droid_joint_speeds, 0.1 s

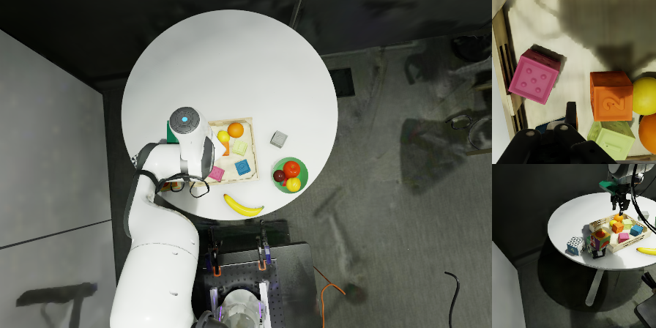R joints 25 29 -22 -109 16 134 91, 624 51 177, -1 1 -100, 99 -10 -1, 67. Camera 465 -69 1020, 10 -2 -100, -11 -99 1

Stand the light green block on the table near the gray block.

[-0.18, 0.15, -0.02, 0.02, 0.12, 0.09, -0.02, 0.24]
